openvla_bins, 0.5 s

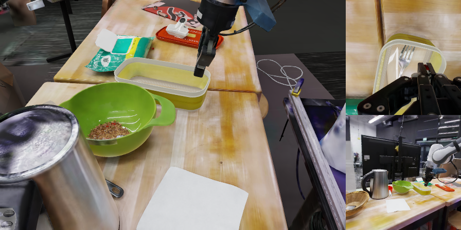R 61 -103 638, -20 73 65, -10 65 -76, 6. Camera 439, 0 -76 -65

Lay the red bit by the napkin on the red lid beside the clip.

132 100 165 128 129 127 0
